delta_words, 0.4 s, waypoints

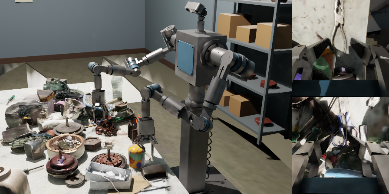R -308 898 1990, -1 100 0, -100 -1 7, 53. L -1 900 1547, 0 100 0, 98 0 18, 65. Camera 909, 0 34 94, 100 0 0

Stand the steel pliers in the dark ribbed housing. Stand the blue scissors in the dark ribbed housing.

R right 0 tipaway 0 close 41 L left 2 up 3 near 1 tipaway 0 close 61
